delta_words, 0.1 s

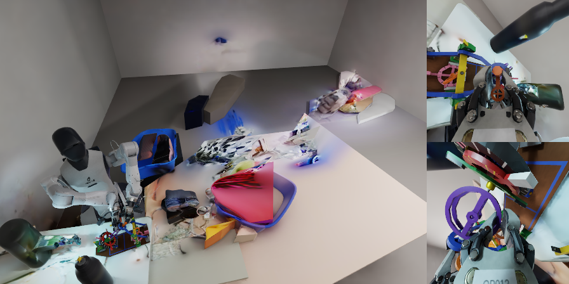R -707 1493 824, 24 61 -75, -20 79 58, 10. L -624 1388 826, -9 40 -91, -61 -75 -26, 18. Camera 1658, 0 62 78, 100 0 0

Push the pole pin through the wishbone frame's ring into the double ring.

R right 1 down 2 near 2 tipnear 2 cw 1 close 10 L right 0 tipaway 0 close 18
